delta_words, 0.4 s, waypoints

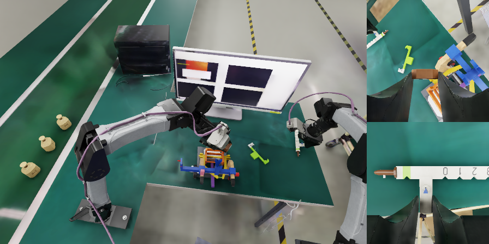R 584 838 507, -22 97 5, 28 2 96, 18. L 149 612 362, 80 46 -39, -58 42 -70, 33. Camera 869, 0 79 61, 100 0 0

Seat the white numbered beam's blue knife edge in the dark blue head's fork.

R up 12 away 1 tipaway 0 close 18 L left 11 up 2 away 6 tipaway 0 close 33
